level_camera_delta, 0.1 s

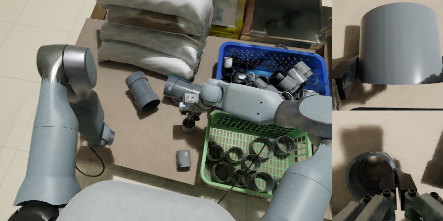R 109 965 336, -22 98 0, 1 1 100, 5. L -370 986 363, -37 75 55, 39 -41 83, 88. Camera 1026, 0 93 37, 100 0 0

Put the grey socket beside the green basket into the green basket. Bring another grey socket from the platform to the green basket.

R500488501500500500495 L501487503500500500485
